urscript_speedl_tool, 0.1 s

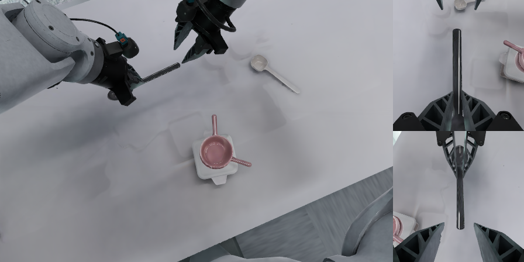R -32 576 338, -52 80 -28, -47 0 89, 34. L -125 611 288, 39 90 21, 49 -1 -87, 9. Camera 821, 0 96 28, 100 0 0

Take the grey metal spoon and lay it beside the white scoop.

speedl(in_tool([0.000, 0.000, 0.000, 0.00, 0.00, 0.00]), a=5) # right
rq_move(150) # right
speedl(in_tool([0.023, -0.003, -0.001, 0.00, -0.01, 0.05]), a=5) # left
rq_move(255) # left
